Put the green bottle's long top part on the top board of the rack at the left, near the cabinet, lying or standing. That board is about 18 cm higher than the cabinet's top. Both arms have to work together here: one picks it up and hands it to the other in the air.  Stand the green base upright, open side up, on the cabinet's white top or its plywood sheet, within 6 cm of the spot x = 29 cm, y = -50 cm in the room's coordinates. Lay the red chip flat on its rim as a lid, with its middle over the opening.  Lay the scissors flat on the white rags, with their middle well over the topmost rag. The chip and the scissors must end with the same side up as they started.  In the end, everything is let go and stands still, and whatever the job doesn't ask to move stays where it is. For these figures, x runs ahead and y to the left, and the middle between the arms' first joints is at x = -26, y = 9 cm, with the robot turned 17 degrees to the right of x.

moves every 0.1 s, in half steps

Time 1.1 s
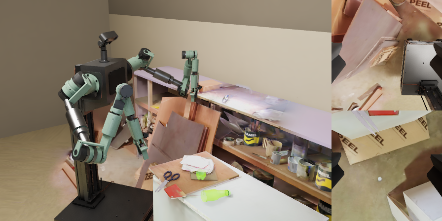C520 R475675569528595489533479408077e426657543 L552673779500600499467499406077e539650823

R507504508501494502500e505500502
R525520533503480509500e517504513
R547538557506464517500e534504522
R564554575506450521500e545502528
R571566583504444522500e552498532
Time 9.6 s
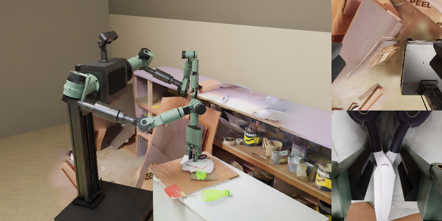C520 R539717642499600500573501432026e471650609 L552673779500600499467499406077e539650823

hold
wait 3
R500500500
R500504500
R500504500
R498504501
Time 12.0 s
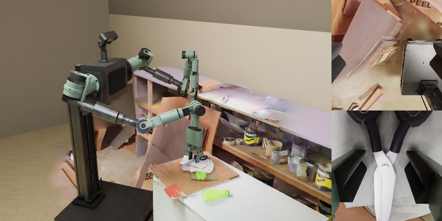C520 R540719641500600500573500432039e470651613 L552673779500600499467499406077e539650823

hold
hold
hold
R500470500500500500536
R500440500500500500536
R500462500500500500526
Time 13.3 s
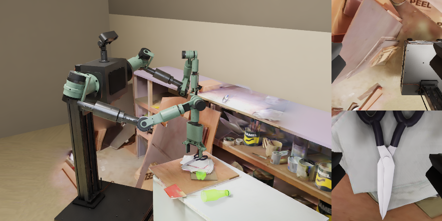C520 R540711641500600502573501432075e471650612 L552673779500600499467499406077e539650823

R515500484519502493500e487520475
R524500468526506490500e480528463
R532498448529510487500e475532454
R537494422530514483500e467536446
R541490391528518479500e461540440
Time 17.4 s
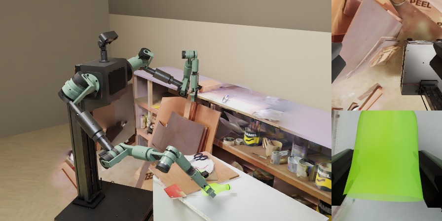C520 R555715568553579530549501413050e447669582 L552673779500600499467499406077e539650823

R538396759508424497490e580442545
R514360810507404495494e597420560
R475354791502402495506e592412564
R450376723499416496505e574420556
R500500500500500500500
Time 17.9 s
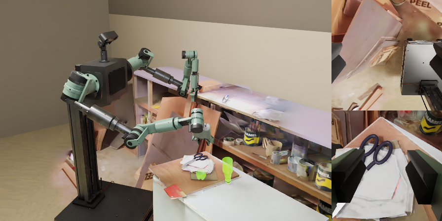C520 R554686630522576561594501465041e467652595 L552673779500600499467499406077e539650823

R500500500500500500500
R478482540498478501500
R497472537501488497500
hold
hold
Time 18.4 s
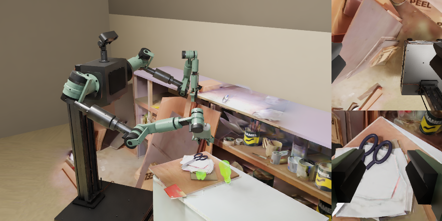C520 R552685632519576562595501469041e467652595 L552673779500600499467499406077e539650823

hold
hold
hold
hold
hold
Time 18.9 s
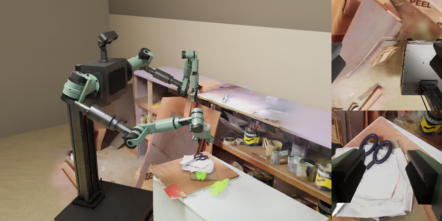C520 R552685632519576562595501469041e467652595 L552673779500600499467499406077e539650823

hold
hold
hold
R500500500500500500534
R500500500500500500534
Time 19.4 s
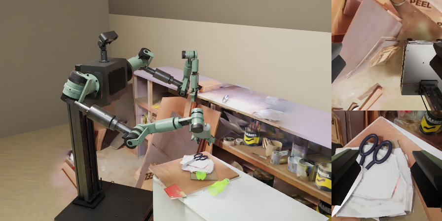C520 R552685632519576562595501469060e467652595 L552673779500600499467499406077e539650823

R502500499500500500524
R500500500500500500506
hold
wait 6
R522530432490514497500e489510476
R553588274467544491500e461526423
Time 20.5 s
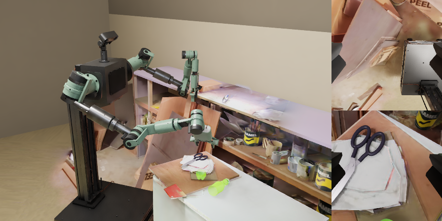C520 R556691620526580555592497461076e465653591 L552673779500600499467499406077e539650823

R551618145448564487500e436536383
R519566278468538493500e459520428
R500530361480520497500e473508457
R500516425489510498500e485504478
R500502472
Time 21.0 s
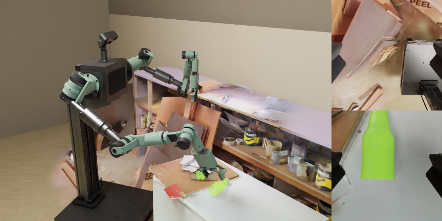C520 R561704572542587524577480440076e456657575 L552673779500600499467499406077e539650823

hold
hold
hold
R506536504501498497500e493510505
R514606510e485524512
R510620511504498499500e486524514
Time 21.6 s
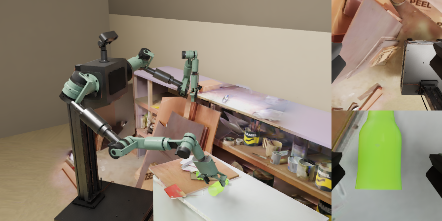C520 R562718574542587526578479441076e455659576 L552673779500600499467499406077e539650823

R503560508e492512507
R499512503
hold
hold
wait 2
R505498496
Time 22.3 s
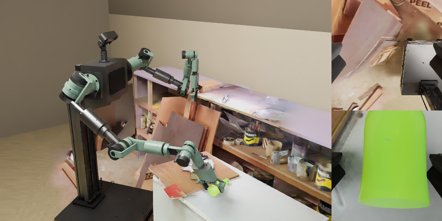C520 R562724575542587527579480442076e454661577 L552673779500600499467499406077e539650823

R508498493
R506496493
R501498497500500500467
R500500500500500500467
R500500500500500500476
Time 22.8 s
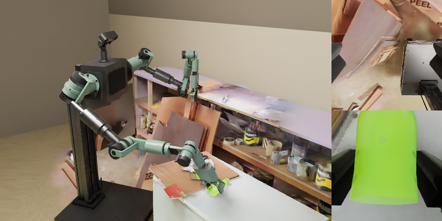C520 R563723574542587527579480442050e455660577 L552673779500600499467499406077e539650823

R500500500500500500493
R502500499500500500493
R500500500500500500493
R500480500
R500460500
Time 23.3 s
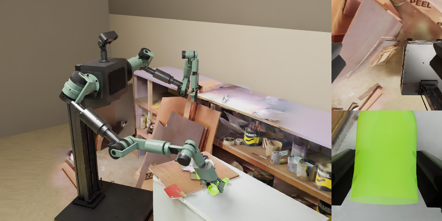C520 R563721574542587528579481442051e455659577 L552673779500600499467499406077e539650823

R500474500
R502494499
hold
hold
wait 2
R503482531499492498490e504502511
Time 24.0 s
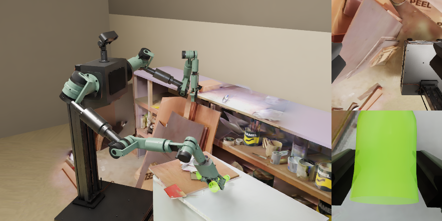C520 R563717574542586527579480442050e457658578 L552673779500600499467499406077e539650823

R508438610498470494490e519496535
R504390697498444490490e537488561
R482358745497426486490e546480579
R453356743492422484490e542478585
R439386699491434486490e534480575
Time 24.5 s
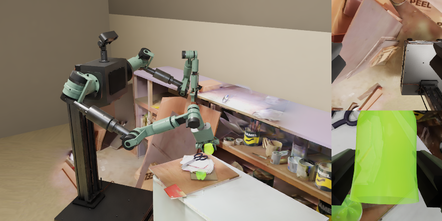C520 R557687626530584545595469494050e465655592 L552673779500600499467499406077e539650823

R452430624493458492490e520486548
R481474546497484497490e509494518
R499494509
hold
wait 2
L502500489497504499500e502500495
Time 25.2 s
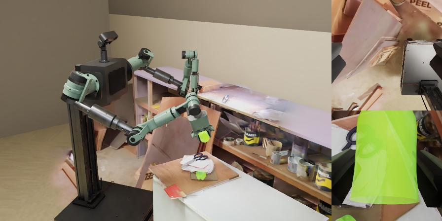C520 R553680638527584546594466507050e467653598 L552673779500600498467498406077e539650822

L506504453495512498500e506498481
L510508407490522495500e510494462
L512508365485534493500e512490446
L513506333481544488500e515486431
L511502309480550482500e513482420
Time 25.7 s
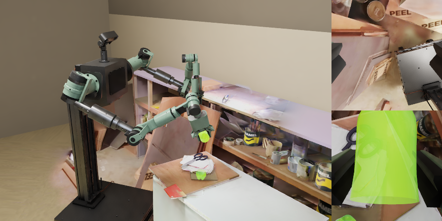C520 R553680638527584546594466507050e467653598 L555675746505599485439491421077e542647810

L507498293481554477500e513476412
L500494285479558472500e509474409
L493486285479560467500e505472409
L486482299482558464500e501468410
L477478310484556463500e496466414
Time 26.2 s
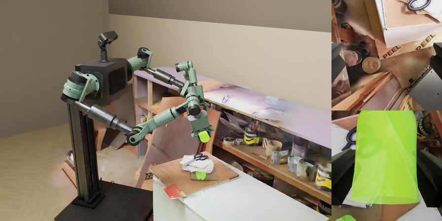C520 R553680638527584546594466507050e467653598 L554673691518590461406504467077e543640787

L472478336487550464500e494470426
L470478366490542467500e492474439
L475482403493532475500e494480453
L484488444495518487500e495488474
L494496479499506496500e498494490
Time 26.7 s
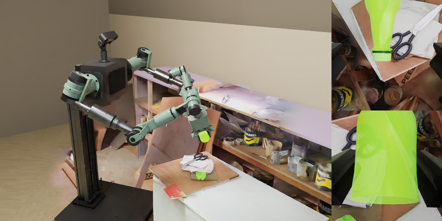C520 R553680638527584546594466507050e467653598 L547669664523583448403524495077e542635774

hold
hold
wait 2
L511526477498502501500e494512496
L534580441496504500500e481536488
L537592439e476542487
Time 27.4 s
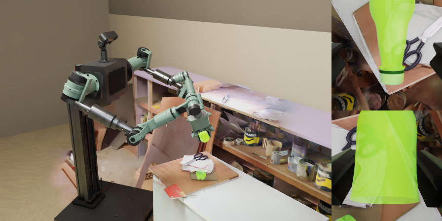C520 R553680638527584546594466507050e467653598 L553679657523581447403525496077e540638773

L517546470e487522494
L502510495
hold
hold
hold
L500500500497500499460
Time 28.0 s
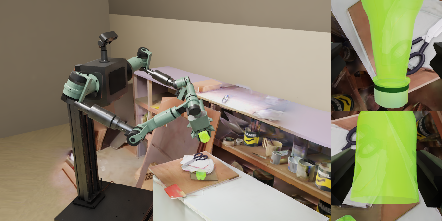C520 R553680638527584546594466507050e467653598 L554683655523582447403524496077e538640771

L500500500497500499460
L500500500500500500460
L500500500500500500470
L500500500500500500487
L500502500500500500487
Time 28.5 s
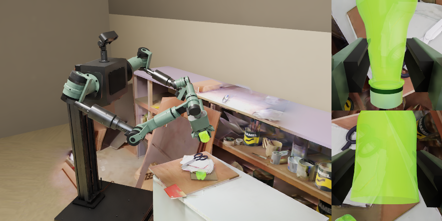C520 R554680637527585546594466507050e467653598 L553683654522581446403524496032e538641771

L500500500500500500487
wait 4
R500500500500500500526
R498500501500500500526
R500500500500500500521
R500500500500500500506
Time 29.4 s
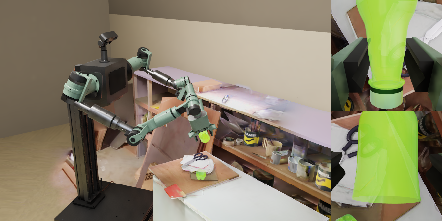C520 R553680637527585546594466507075e468652598 L553683654523581446403524496032e538641771

hold
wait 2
R493470488
R487442475
R485432471
R485428471
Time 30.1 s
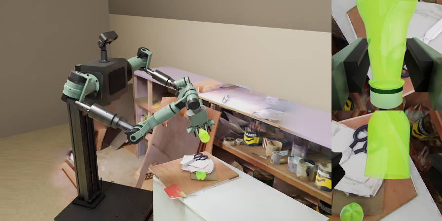C520 R550670633526585546594467508076e469649595 L553683654523581446403524496032e538641772

R492458484
R499490496
hold
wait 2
L529500521501494502490e506502517
L605498583501478508490e520502561
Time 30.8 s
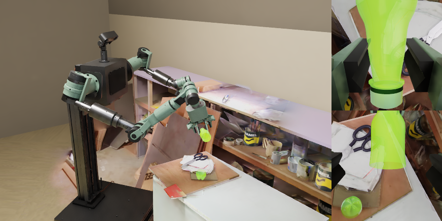C520 R550665631527585546594466507076e471646594 L559682658523581447403523492032e539641775

L691494666499456515490e535502617
L746490753499440520490e537498665
L648492665500464511490e520496606
L642482699498460511490e511490617
L680460805491444516490e505480675
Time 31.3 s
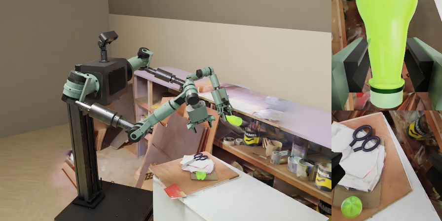C520 R550665631527585546594466507076e471646594 L607678713533584457413509452032e545639807

L622470717496460508490e499484620
L583460704494466507490e488478607
L589436766488458509490e476468639
L576432764491458505490e471464630
L535454653494476502490e479476576
